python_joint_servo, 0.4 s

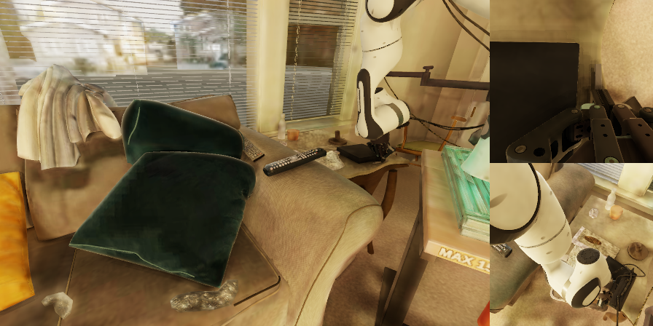R joints -8 60 -29 -131 20 184 -100, 261 -394 17, -23 -36 -90, -84 54 1, 6. Camera 224 786 462, 51 -75 -42, -83 -56 0
arm.servo_j([-0.134, 1.050, -0.512, -2.291, 0.342, 3.219, -1.750])
arm.gripper.move(0.006)

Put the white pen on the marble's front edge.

arm.servo_j([-0.134, 1.049, -0.512, -2.292, 0.342, 3.219, -1.750])
arm.gripper.move(0.022)
